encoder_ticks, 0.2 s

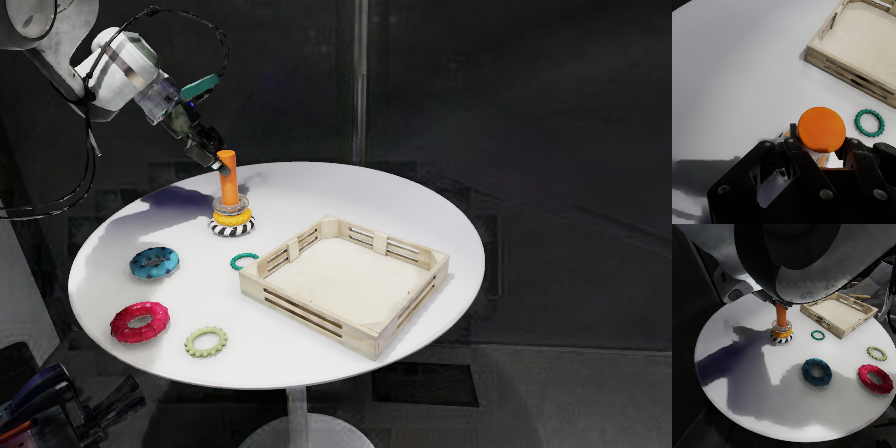R joints 26 49 19 -76 -58 111 -64, 660 353 154, 41 -49 -77, -75 -66 2, 39. Camera 179 -485 531, 61 62 -49, 71 -70 0
2348,2609,2261,1184,1386,3310,1325,39

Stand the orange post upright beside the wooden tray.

2351,2611,2256,1182,1378,3318,1336,0
